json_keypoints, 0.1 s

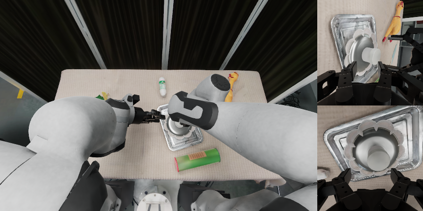R 398 -104 116, 0 24 -97, -100 -6 -1, 75. L 372 4 117, 12 -80 -59, 8 -58 81, 40. Camera 117 -1 893, 39 1 -92, 5 -100 1
{"right": {"points": [397.7, -133.6, 232.3, 444.9, -101.6, 116.5, 350.1, -106.9, 115.3]}, "left": {"points": [357.6, 99.7, 187.8, 374.8, -13.6, 141.3, 369.9, 21.3, 92.9]}}

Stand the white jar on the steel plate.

{"right": {"points": [385.7, -140.6, 278.7, 431.7, -108.0, 162.6, 336.6, -112.0, 162.8]}, "left": {"points": [357.4, 99.8, 187.5, 374.6, -13.6, 141.1, 369.6, 21.3, 92.7]}}
